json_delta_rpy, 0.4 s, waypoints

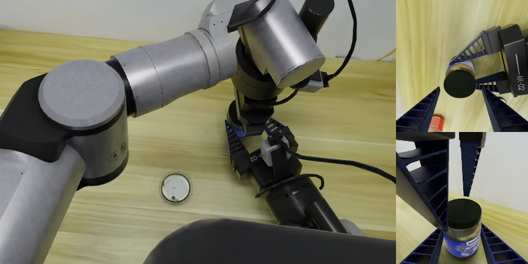R 424 -25 47, 81 57 -12, 57 -82 0, 57. L 421 -23 93, 0 1 -100, -97 -23 0, 72. Camera 123 22 884, 30 4 -95, 12 -99 0

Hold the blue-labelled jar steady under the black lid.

{"right": {"position": {"x": 0.2, "y": -2.0, "z": 6.0}, "rotation": {"roll": -0.2, "pitch": 0.3, "yaw": -0.6}, "grip": 0.40}, "left": {"position": {"x": -15.9, "y": 48.4, "z": 40.0}, "rotation": {"roll": -1.8, "pitch": -2.2, "yaw": 21.0}, "grip": 0.75}}
